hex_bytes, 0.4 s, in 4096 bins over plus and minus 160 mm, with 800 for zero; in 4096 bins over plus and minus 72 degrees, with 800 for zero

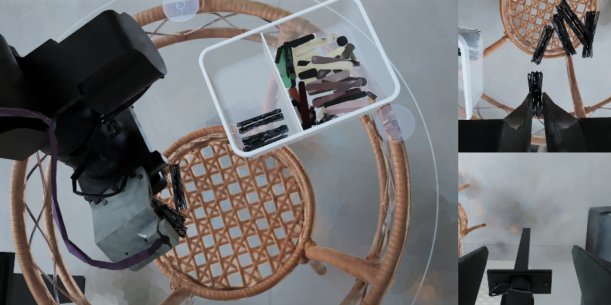R 416 378 253, 1 87 50, 100 -1 -1, 87. L -144 611 132, 34 92 -19, -83 19 -53, 10. Camera 700, -9 97 22, 100 9 0

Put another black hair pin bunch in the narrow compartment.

80080080080080080000080047F7FF90F79E457FFF
